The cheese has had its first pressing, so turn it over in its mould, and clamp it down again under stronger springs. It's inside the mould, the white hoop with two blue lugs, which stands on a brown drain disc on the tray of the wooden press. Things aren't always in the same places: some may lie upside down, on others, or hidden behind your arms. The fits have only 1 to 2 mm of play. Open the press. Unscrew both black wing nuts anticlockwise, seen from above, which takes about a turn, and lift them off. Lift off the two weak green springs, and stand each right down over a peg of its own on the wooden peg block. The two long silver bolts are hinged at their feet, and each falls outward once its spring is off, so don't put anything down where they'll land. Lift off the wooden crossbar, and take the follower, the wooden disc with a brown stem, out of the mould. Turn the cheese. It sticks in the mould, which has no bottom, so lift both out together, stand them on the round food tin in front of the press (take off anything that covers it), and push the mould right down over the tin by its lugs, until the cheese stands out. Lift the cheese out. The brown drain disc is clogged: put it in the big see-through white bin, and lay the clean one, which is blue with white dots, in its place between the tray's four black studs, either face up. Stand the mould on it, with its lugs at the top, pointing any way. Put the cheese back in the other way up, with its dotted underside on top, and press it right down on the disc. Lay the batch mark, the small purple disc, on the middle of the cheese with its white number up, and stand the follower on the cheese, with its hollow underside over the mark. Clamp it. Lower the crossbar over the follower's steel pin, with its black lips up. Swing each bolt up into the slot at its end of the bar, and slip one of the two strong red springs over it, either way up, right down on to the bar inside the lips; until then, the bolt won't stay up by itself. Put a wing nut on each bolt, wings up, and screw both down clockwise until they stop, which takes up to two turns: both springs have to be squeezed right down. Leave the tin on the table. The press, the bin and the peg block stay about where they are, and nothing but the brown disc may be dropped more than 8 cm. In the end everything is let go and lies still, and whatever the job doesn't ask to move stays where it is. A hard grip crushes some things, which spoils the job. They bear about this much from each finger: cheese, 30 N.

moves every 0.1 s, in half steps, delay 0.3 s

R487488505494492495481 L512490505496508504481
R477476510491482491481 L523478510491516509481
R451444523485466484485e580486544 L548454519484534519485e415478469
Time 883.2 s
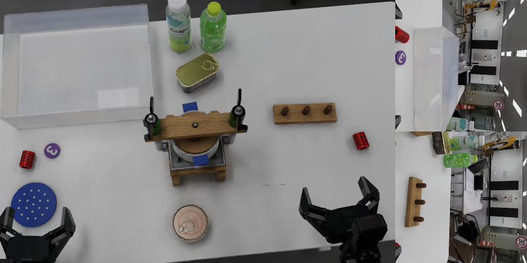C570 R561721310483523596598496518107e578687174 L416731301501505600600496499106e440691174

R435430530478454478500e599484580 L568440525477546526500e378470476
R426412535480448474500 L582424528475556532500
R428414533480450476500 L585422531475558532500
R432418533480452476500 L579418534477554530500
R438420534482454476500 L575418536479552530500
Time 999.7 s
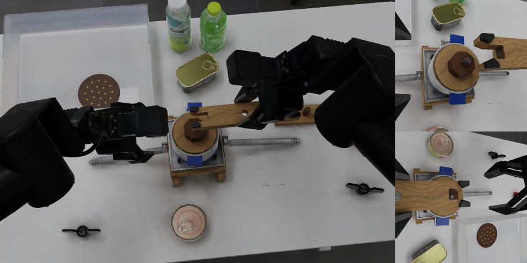C570 R516698333450586494489500599040e587651262 L469714327543587523501525403069e395644249

L389540489520558538500
L387542489518558538500
L388536493521558536500
L388536493522558538500
L388534493522558538500
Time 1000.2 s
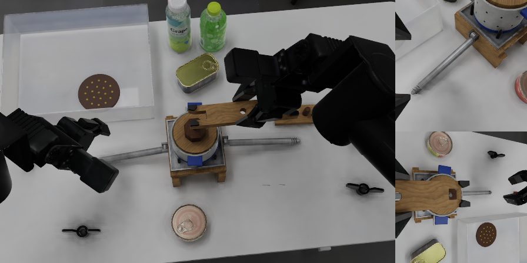C570 R515698333450587494489500599040e587650263 L442725324524594523441533426069e388639243

L392534491521558536500
L392534491521556536500e484498478
L397534490519554536500e483502472
L427526489512538525500
L453518491509526515500
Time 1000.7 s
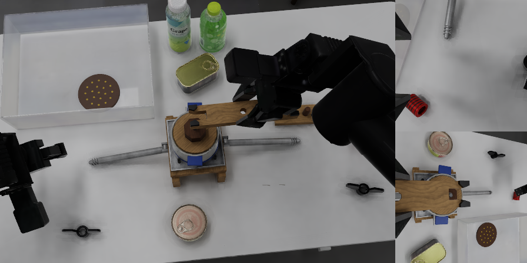C570 R515698333450587494489500599040e587650263 L411736322505593536403512481069e384636239

L480506498505514507500
L492500497
L504498500
L502498502
L502498502
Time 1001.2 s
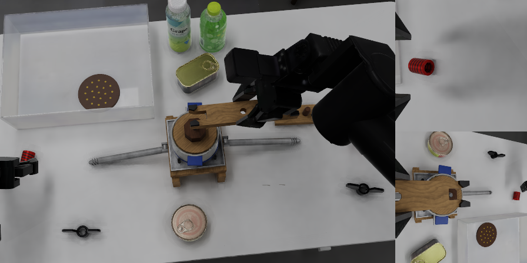C570 R515698333450587494489500599040e586650263 L399740320500591542400499502069e382636236

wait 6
R486502499 L499510506500504500500
R470506497 L499524510500508500500
R448512495 L497542510498514500500
R440514492 L497554508498516500500
R437516492 L497550508498510502500
R439516492 L500544504
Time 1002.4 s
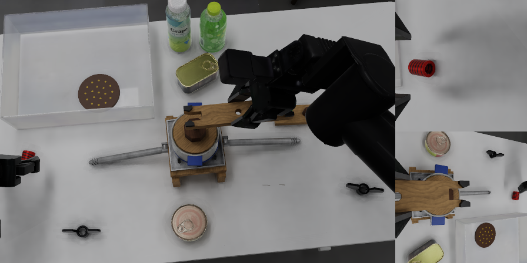C570 R511699333450587494489500599040e583651264 L399744323504590542400500508069e384638238

R439516492 L500532504
R440516492 L500526500
R462516494 L500514498
R484516498 L500508496
R498518500 L498504498
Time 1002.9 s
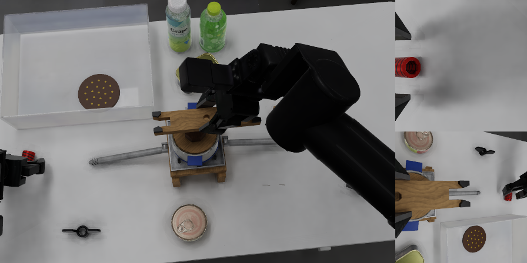C570 R497703331450587494489500599040e575653265 L399752325505591542401500513069e388642242

R496518498 L498504498
R496518498 L500504496
R496518498 L500502496
R496518498
R496522498
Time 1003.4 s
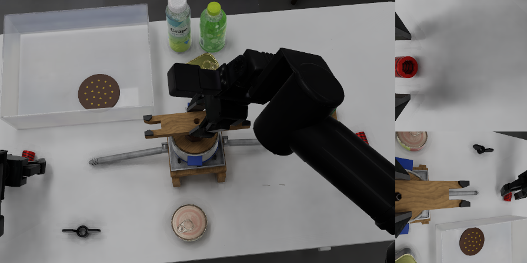C570 R494706331450587494489500599040e572654266 L399753325505591542401500513069e389643243

R498526496
R500522498
R498512498
R498506498
R498504498
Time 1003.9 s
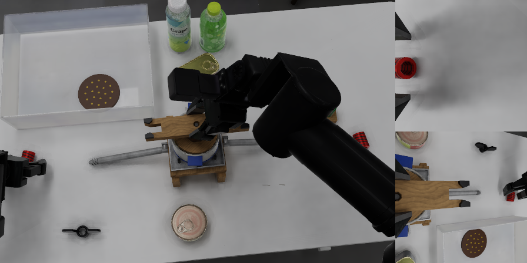C570 R494710331450587494489500599040e571655265 L399753325505591542401500513069e389643243

R498504498
hold
hold
hold
hold
hold
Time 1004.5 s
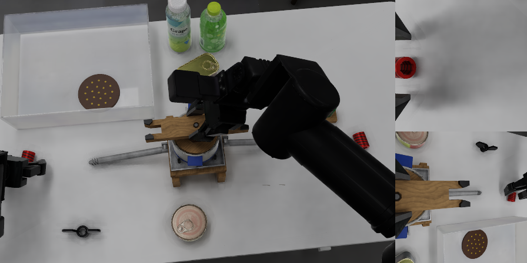C570 R494711331450587494489500599040e571656265 L399753324505591541401500513069e389643243

R500500500500500500526 L500500500500500500460
R500500500500500500526 L500500500500500500460
R500500500500500500521 L500500500500500500460
R500500500500500500506 L500500500500500500474
L500500500500500500485
L500500500500500500486
L500500500500500500486
